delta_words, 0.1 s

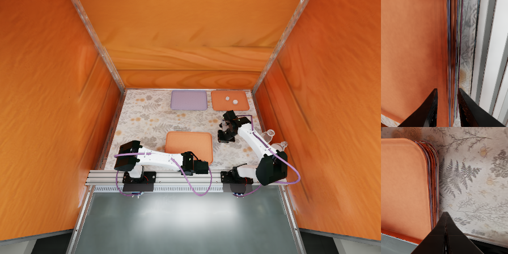R 199 823 376, -28 96 4, 96 28 1, 0. L -4 848 238, 0 93 37, -4 37 -93, 22. Camera 944, 1 86 50, 100 -2 0

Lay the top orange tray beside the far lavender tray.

R right 0 L right 6 down 10 away 3 ccw 1 close 1
